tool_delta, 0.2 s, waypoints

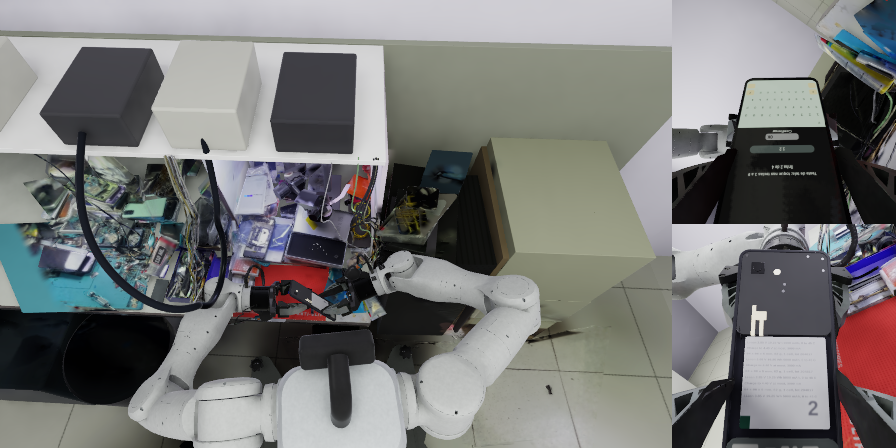R -47 1099 411, -91 32 -25, -4 52 85, 75. L -88 1084 418, 100 7 1, -4 53 85, 75. Camera 1237, -1 85 53, 100 1 0

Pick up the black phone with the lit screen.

R500499501500499501507 L500500502500500500483
